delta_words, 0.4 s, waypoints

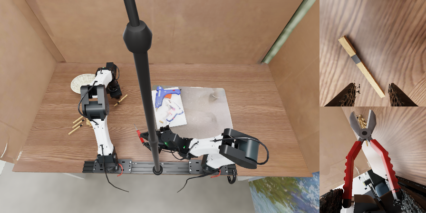R -93 864 291, -88 38 29, 23 87 -44, 57. L -283 931 605, -1 100 8, -36 -8 93, 35. Camera 991, -1 87 49, 100 1 0

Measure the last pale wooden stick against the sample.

R close 2 L right 15 down 4 away 9 ccw 8 tipright 1 open 1
